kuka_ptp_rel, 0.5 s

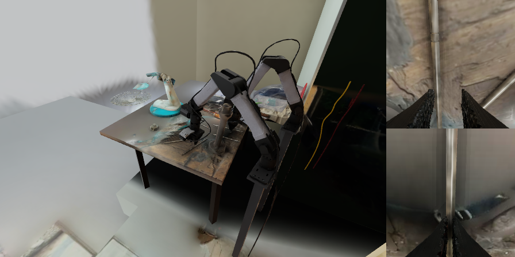R joints 26 123 58 -16 2 12, 327 -83 23, 16 3 -99, 21 -98 0, 7. L joints -4 135 86 -39 -3 -90, 422 207 35, 3 5 -100, 100 -9 3, 33. Camera -78 815 645, 53 -64 -55, -77 -64 0

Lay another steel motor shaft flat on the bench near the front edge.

R: PTP_REL {A1 -0.01, A2 0.12, A3 0.30, A4 -0.36, A5 0.02, A6 -0.02}
R: GRIP(0.0)
L: PTP_REL {A1 -0.05, A2 0.13, A3 0.32, A4 -0.46, A5 0.03, A6 0.38}
L: GRIP(33.5)
